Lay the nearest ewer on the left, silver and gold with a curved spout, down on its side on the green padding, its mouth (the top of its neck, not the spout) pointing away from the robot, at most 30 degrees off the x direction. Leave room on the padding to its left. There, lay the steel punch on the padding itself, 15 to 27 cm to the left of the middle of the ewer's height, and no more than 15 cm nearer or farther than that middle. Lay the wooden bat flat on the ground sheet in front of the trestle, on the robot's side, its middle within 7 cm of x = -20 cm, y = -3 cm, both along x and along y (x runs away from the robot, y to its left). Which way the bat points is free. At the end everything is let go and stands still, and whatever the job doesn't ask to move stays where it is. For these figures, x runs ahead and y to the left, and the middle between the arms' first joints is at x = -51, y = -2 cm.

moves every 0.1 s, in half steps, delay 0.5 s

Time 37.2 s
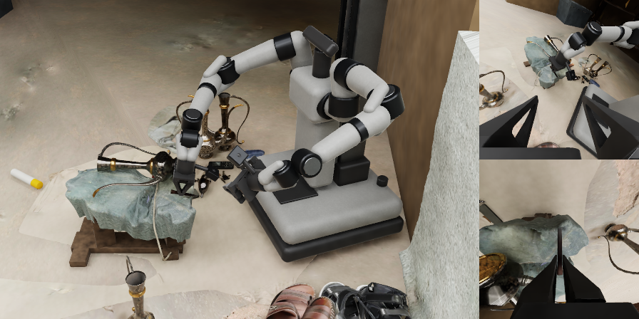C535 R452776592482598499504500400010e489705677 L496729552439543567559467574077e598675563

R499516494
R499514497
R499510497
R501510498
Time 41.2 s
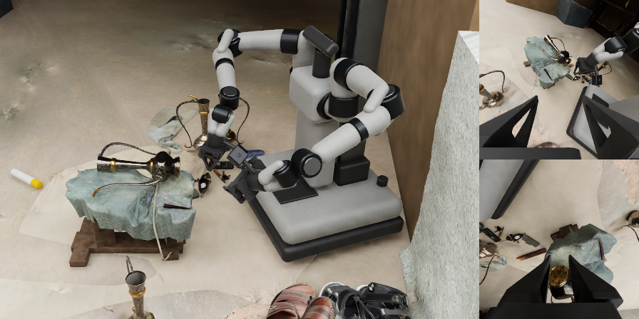C535 R477766620485599504461498408032e494688704 L496729552439543567559467574077e598675563

R481520574499524497500
R488514552500516496500
R491514551500516496500
R487518561499520497500
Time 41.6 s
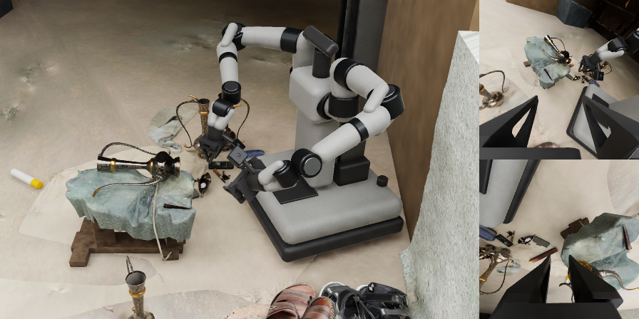C535 R475768633486599505448497414032e498686713 L496729552439543567559467574077e598675563

R484522573499524497500
R489516555500518496500
R489514550499516497500
R487516561499518497500
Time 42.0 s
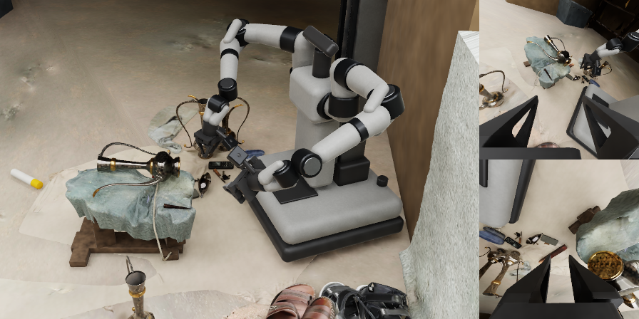C535 R471770644488599506438497421032e502686721 L496729552439543567559467574077e598675563

R485522576500522496500
R490516553500516496500
R489516550499516497500
R485520557499518497500
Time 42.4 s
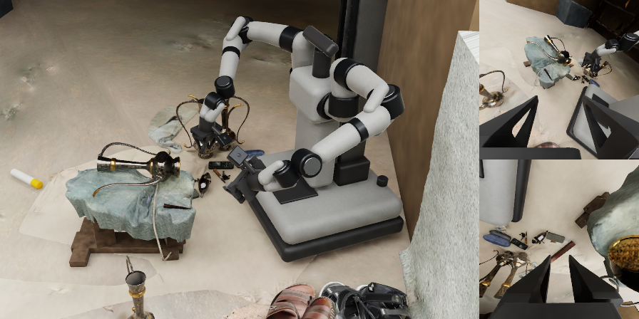C535 R468773655489599507429497429032e506686727 L496729552439543567559467574077e598675563

R482526572499522497500
R488518552499516497500
R487524542497514498500
R475534543494516501500
